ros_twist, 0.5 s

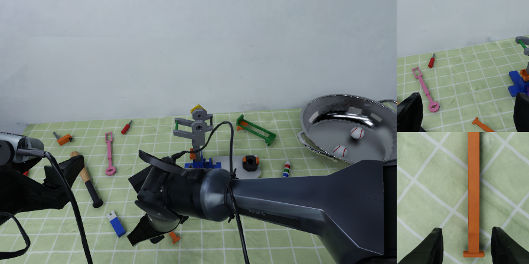R 244 116 53, 22 17 -96, 62 -79 0, 33. L 240 240 279, 89 -19 -41, -23 -97 -4, 66. Camera 13 14 547, 71 4 -70, 0 -100 -7

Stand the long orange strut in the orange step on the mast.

right_twist: {linear: {x: 0.008, y: 0.004, z: -0.040}, angular: {x: -0.03, y: 0.00, z: 0.01}}
right_gripper: {position: 0.032}
left_twist: {linear: {x: 0.000, y: 0.000, z: 0.000}, angular: {x: 0.00, y: 0.00, z: 0.00}}
left_gripper: {position: 0.067}
